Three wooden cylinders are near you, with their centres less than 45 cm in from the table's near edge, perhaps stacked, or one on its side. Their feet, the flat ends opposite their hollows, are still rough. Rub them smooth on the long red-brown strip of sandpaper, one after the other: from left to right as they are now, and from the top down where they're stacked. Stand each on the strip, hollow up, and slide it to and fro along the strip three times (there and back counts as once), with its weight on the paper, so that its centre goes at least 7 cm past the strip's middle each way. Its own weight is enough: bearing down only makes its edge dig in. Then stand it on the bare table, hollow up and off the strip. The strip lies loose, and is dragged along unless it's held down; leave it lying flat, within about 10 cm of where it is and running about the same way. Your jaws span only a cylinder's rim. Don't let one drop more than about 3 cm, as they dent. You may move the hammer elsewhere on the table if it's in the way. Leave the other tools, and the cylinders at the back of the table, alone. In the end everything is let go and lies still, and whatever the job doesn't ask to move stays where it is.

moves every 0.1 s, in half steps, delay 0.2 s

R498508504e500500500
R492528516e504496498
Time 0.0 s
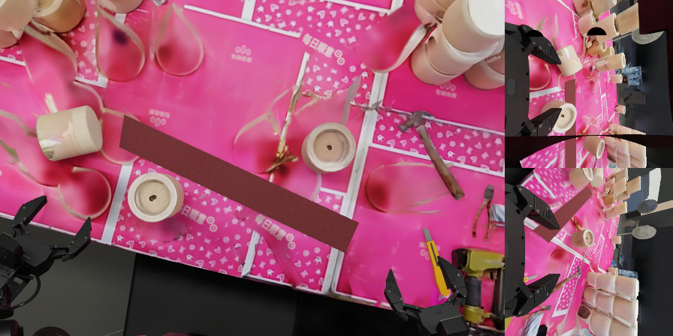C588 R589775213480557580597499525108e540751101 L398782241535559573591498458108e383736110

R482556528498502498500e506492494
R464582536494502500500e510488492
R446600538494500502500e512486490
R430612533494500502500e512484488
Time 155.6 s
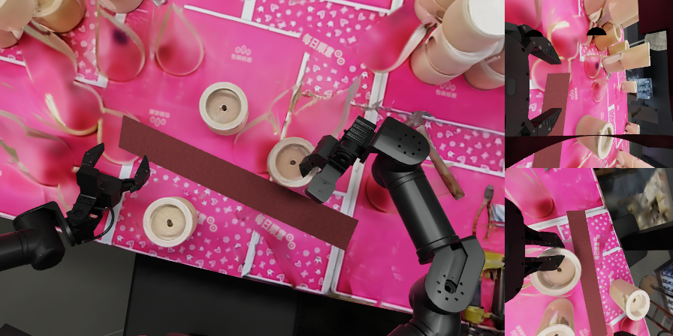C588 R536801259482595476418498557020e580713204 L419816276520563575596500474108e345721200

R496490524502506504490 L500486492
R494494522 L500492496
R496496522502502504490
R496498522502504504490
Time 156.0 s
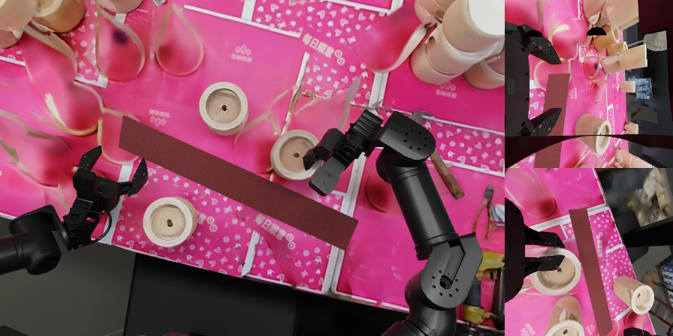C588 R537801262480595477420498560020e578714206 L419814274521563575596500474108e344719198

R496498520502504504490
R492496520502504504490
R492494520504504504490
R492494518504502504490
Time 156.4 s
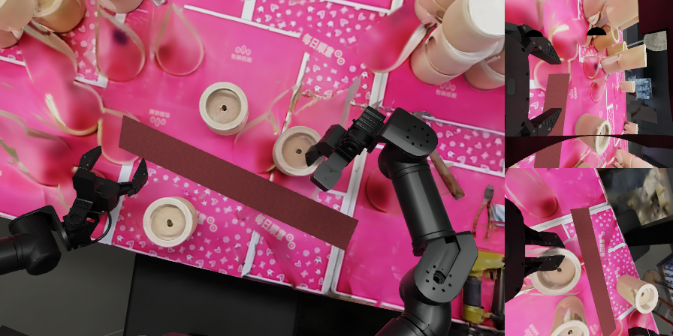C588 R539803264480595477421498561020e576715207 L419813274521563575596500474108e344719198

R492496514
R492500512
R490500510
R490500510
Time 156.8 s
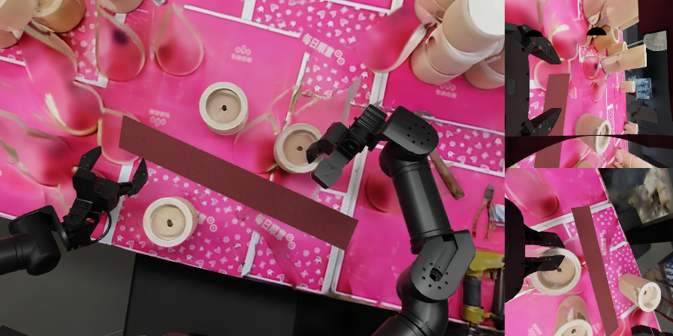C588 R539804266479595478422497562020e575715208 L419813274521563575596500474108e344719198

R490498510
R490500510
R490500510
R490500510
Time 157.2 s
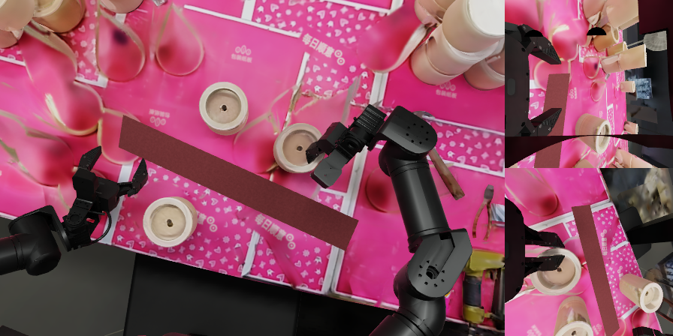C588 R539805266479595478422497562020e574716209 L419813274521563575596500474108e344719198

R490496510
R490498510
R490500508
R490498508
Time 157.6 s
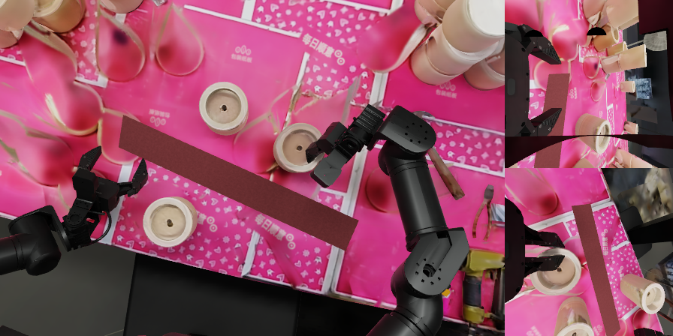C588 R539807266479595478422497562020e573717209 L419813274521563575596500474108e344719198

R490496508
R490496508
R490496506
R490496506
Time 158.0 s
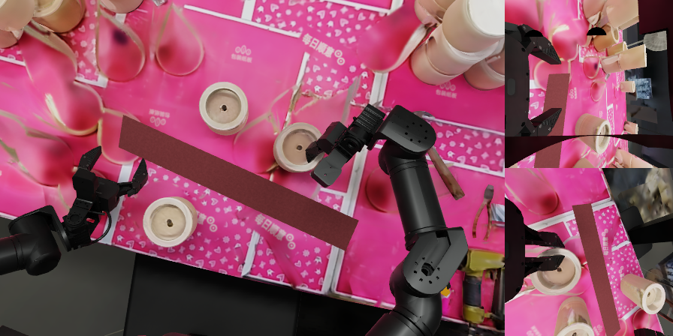C588 R539807266479595478422497562020e573717209 L419813274521563575596500474108e344719198

R490496506
R492496506
R494498504
R494498504
R496498502
hold
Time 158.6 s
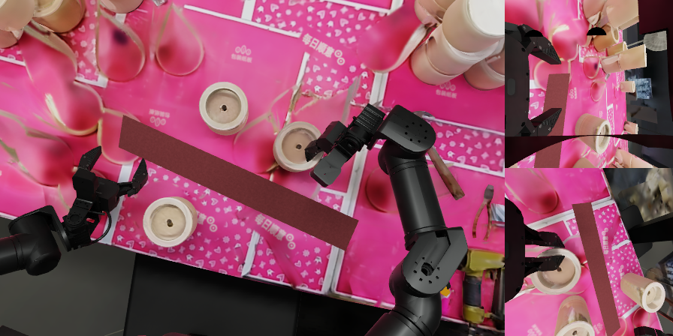C588 R538807267478595479422496563021e573717209 L419813274521563575596500474108e344719198

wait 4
R500498500500502500528
R502498500500502500528
R504500500500500500524
R508506496498500498510
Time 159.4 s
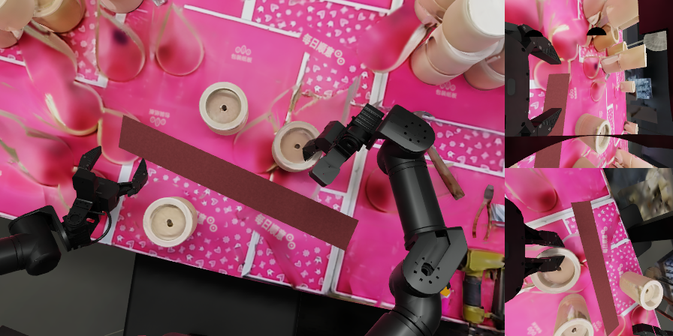C588 R537806268476595480422494563038e573717209 L419813274521563575596500474108e344719198

R504506496
R502506496
R502504496
R502504498
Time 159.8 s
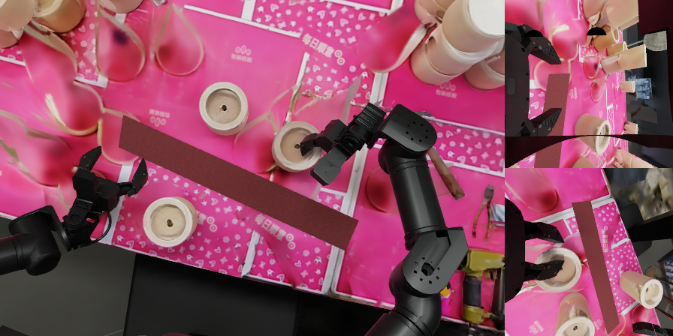C588 R537806268477595480423495563048e573717210 L419813274521563575596500474108e344719198

R500490498
R500476498
R502456502
R502446506
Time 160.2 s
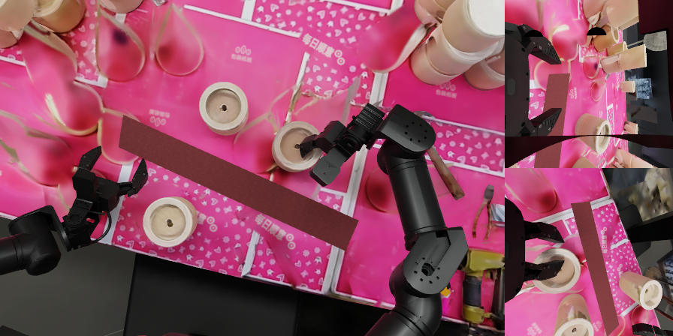C588 R537805267477595478422496563048e573717209 L419813274521563575596500474108e344719198

R512434518502500502540
R524430526502500502540
R530428534504502500540
R526430534502502500532
